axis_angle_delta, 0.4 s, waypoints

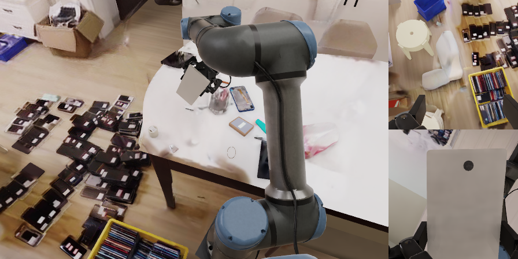R 337 -553 240, 2 100 0, -90 2 -44, 82. L 370 282 425, 47 0 -88, -3 -100 -2, 87. Camera -10 -6 818, 33 -53 -78, -85 -52 -1

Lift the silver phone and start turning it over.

right position: 2.6 -2.8 3.1; rotation: 0.69 0.06 -0.72 11.2; gripper: 4.2
